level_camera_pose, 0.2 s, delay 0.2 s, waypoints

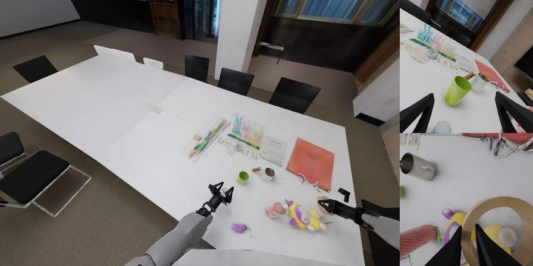R 686 848 169, -23 82 52, 89 40 -22, 18. L 159 840 260, 67 0 74, 62 -54 -57, 78. Base. Camera 1007, -1 78 63, 100 1 0
R671712292477582552589540478018 L540710315567500574562446443078 B500500500

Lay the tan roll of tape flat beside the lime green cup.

R669710294474581553588542479000 L540709315569500573559442444070
